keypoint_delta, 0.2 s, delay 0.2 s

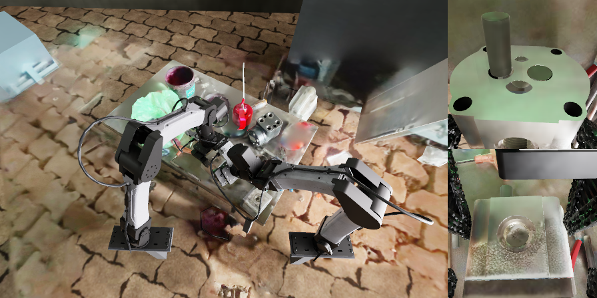R 5 788 424, -51 68 53, 72 -1 69, 93. L -31 798 459, 18 97 -18, 70 0 72, 85. Camera 876, 1 85 53, 100 -1 0

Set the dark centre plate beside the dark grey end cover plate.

R504510499496501489498503500 L502506498466502466523498527
